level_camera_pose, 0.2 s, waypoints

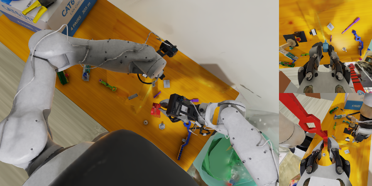R 82 719 128, -85 48 23, 28 3 96, 12. L 82 818 303, 22 96 19, 72 -3 -70, 16. Camera 1039, 0 97 25, 100 0 0
R521680282415548523528503596012 L520704326522596519572497430016

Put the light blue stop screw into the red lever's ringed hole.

R522678281420557519519494598000 L521702324521598507575489435000
